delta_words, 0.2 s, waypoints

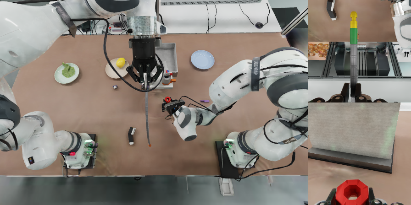R 90 877 347, -27 51 82, 95 0 32, 43. L -32 438 222, 2 76 -65, 100 -1 2, 9. Camera 937, -1 94 35, 100 1 0

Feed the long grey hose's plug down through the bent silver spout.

R left 4 down 6 tipaway 0 close 40 L close 9
